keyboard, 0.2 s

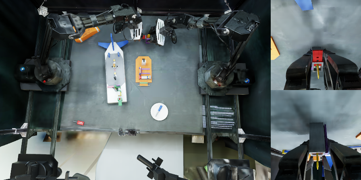R 78 928 486, -57 82 3, -5 0 -100, 30. L 30 903 489, 17 99 1, -1 0 100, 20. Camera 963, 0 98 18, 100 0 0

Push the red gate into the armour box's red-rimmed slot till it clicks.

R> x30 L> a4 f1 w6 q1 j1 x20
